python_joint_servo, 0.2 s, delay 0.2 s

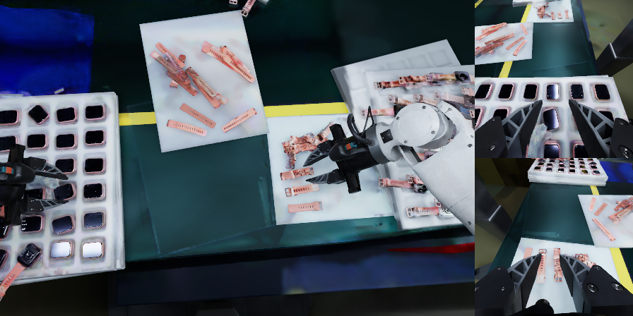R joints -66 -30 48 -84 13 -7 72, 340 -222 84, -10 63 -77, 99 16 0, 31. L joints 96 -18 -78 -93 -16 -2 -69, 310 309 115, 3 -57 -82, -100 -5 0, 44. Camera 143 4 851, 29 -7 -95, -5 -100 6
right.servo_j([-1.152, -0.527, 0.830, -1.471, 0.224, -0.120, 1.254])
right.gripper.move(0.031)
left.servo_j([1.674, -0.307, -1.357, -1.626, -0.274, -0.033, -1.202])
left.gripper.move(0.044)

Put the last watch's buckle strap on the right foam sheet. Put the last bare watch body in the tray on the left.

right.servo_j([-1.152, -0.523, 0.832, -1.470, 0.226, -0.123, 1.256])
right.gripper.move(0.032)
left.servo_j([1.674, -0.307, -1.357, -1.626, -0.274, -0.032, -1.204])
